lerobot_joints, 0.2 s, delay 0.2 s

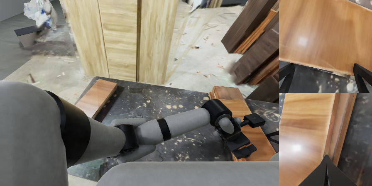R joints 42 52 62 -118 32 65 -72, 322 -453 87, 48 48 -73, 15 -87 -47, 0. L joints -18 -12 -71 -89 26 64 -6, 291 -312 88, -9 -63 -77, -96 -14 23, 89. Torso joints 640. Base. Camera 64 62 608, 70 0 -72, 0 -100 -1
{"right_j1.pos": 42.4, "right_j2.pos": 51.7, "right_j3.pos": 61.6, "right_j4.pos": -117.9, "right_j5.pos": 31.9, "right_j6.pos": 65.1, "right_j7.pos": -72.0, "right_grip.pos": 0, "left_j1.pos": -17.9, "left_j2.pos": -12.1, "left_j3.pos": -70.6, "left_j4.pos": -88.6, "left_j5.pos": 26.0, "left_j6.pos": 63.7, "left_j7.pos": -6.1, "left_grip.pos": 99, "t1.pos": 639.6, "forward.pos": 0.0, "left.pos": 0.0, "turn_left.pos": 0.0}

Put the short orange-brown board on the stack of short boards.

{"right_j1.pos": 41.8, "right_j2.pos": 50.4, "right_j3.pos": 62.7, "right_j4.pos": -120.0, "right_j5.pos": 29.9, "right_j6.pos": 67.8, "right_j7.pos": -75.1, "right_grip.pos": 0, "left_j1.pos": -17.7, "left_j2.pos": -13.2, "left_j3.pos": -70.1, "left_j4.pos": -90.7, "left_j5.pos": 26.8, "left_j6.pos": 65.9, "left_j7.pos": -5.5, "left_grip.pos": 99, "t1.pos": 639.6, "forward.pos": 0.0, "left.pos": 0.0, "turn_left.pos": 0.0}
